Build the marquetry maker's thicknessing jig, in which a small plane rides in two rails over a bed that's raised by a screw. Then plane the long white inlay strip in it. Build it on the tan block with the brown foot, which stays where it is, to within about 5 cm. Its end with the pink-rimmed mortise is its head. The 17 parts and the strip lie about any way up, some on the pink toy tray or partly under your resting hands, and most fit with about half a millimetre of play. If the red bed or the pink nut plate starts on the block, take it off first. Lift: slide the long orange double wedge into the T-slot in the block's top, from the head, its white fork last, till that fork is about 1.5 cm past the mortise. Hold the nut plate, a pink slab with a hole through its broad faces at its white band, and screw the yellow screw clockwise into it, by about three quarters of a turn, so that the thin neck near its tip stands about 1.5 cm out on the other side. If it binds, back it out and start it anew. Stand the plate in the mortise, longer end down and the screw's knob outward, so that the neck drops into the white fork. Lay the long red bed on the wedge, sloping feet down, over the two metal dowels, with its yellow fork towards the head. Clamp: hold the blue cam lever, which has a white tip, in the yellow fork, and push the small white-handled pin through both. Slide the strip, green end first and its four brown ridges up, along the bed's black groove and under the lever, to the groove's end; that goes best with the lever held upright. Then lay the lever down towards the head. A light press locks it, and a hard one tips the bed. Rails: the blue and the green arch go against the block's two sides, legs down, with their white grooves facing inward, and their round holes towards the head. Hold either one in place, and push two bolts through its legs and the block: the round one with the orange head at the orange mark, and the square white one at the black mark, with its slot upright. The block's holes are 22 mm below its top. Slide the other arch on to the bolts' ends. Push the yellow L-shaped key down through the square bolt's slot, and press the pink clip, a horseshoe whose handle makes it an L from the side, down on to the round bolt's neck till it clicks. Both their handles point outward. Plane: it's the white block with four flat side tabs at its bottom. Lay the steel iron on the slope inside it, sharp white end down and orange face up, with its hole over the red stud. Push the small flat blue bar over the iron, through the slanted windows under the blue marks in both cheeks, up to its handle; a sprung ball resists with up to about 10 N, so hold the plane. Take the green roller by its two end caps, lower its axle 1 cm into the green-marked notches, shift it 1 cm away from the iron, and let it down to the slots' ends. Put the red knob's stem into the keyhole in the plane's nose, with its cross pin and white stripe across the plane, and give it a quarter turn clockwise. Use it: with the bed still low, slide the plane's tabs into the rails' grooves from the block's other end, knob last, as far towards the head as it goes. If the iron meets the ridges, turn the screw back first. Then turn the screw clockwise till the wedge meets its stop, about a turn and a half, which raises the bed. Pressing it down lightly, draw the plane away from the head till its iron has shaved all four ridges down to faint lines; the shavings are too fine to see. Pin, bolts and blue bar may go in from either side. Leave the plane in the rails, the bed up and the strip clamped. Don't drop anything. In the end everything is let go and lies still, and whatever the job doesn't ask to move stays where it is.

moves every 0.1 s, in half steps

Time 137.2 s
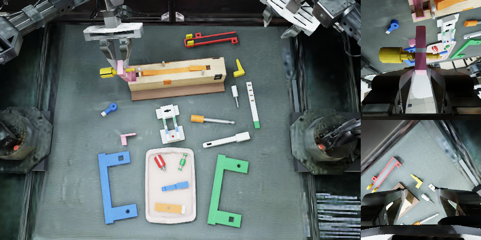C575 R562691367498600509421493561045 L458701340512573433401516500016

L496514518492492516490
L496514518493492515490
L497514517493494515490
L498516518494494513490
L498516515494494513490
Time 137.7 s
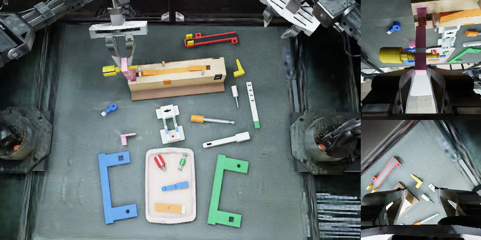C575 R562691367498600509421493561045 L460704344509571431400506493016

L498514515495494511490
L497514512496496510490
L495512511496498507490
L494510510496498507490
L494508510498498508490
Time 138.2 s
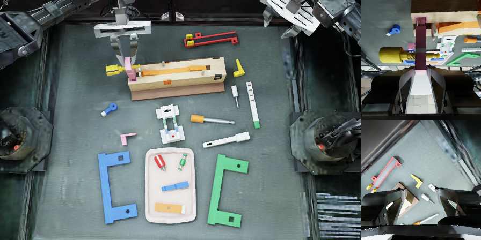C575 R562691367498600509421493561045 L462707346508570429401501490016

L496510510498498508490
L496506507
L492502505
L490498501
L490498501
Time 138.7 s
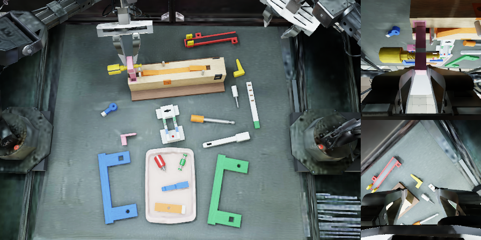C575 R562691367498600509421493561045 L463709347507570429401499489016

L488498500
L488498500
L488498500
L488498500
L488498500
L488498500
L490496501
L493498500
L494498499
L497498498
L497498498
L497498498
L497498498
L497498498
hold
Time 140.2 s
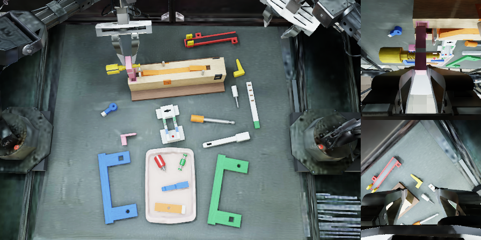C575 R562691367498600509421493561045 L461709347506570428401498489016

hold
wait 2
L500496500
L504494498498500496490
L506492494495500497490
L503492495
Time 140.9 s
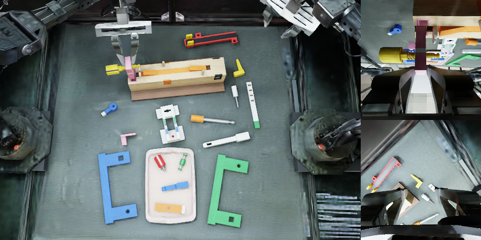C575 R562691367498600509421493561045 L461708347506568427401498489016

L504496498
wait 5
L503506502
L503512502
L503518502
L502522501
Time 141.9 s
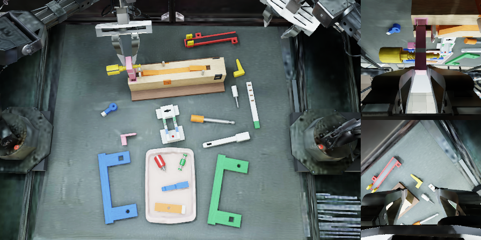C575 R562691367498600509421493561045 L462708347507568427401499489016

L501520498
L499518497
L498516496
L498516496
L498516496
L497514498
L497514498
L497514498
L497514498
L497514498
